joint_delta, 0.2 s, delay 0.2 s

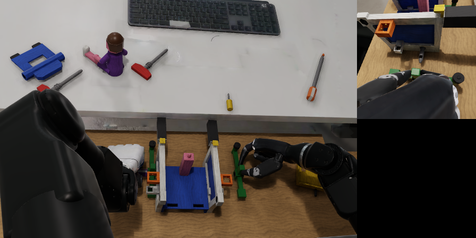R joints -27 -16 16 22 -30 15 41, 438 -76 -73, -26 70 -67, 97 19 -18, 13, tips -22 95 165, -22 132 173, -27 102 120, -46 104 116, -64 103 111. L joints -70 24 -135 9 -64 20 59, 429 155 -103, 7 -31 -95, 100 7 5, 17, tips -5 95 163, -4 135 174, 7 99 121, 26 105 118, 44 109 116. Camera 8 192 713, 57 -13 -81, -2 -99 14

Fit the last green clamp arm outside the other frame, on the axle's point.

R500511484504489499507487t500500500i500500500 L500500500500500500500483t500499500i500500500m500500500l500500500
